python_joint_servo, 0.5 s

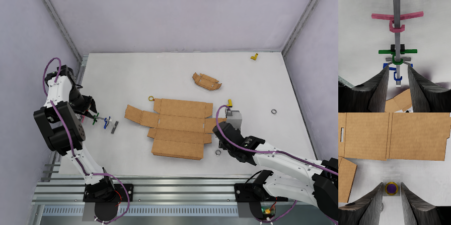R joints 46 61 26 -21 32 37, 215 -187 47, 71 -3 -70, -3 -100 1, 25. L joints 21 108 88 -70 -1 -53, 321 400 91, 0 1 -100, 96 -28 0, 28. Camera -167 21 946, 50 4 -87, 0 -100 -4
right.servo_j([0.798, 1.065, 0.457, -0.362, 0.551, 0.653])
right.gripper.move(0.025)
left.servo_j([0.359, 1.884, 1.540, -1.213, -0.022, -0.929])
left.gripper.move(0.028)

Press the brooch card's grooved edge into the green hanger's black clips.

right.gripper.move(0.000)
left.servo_j([0.359, 1.884, 1.496, -1.175, -0.026, -0.931])
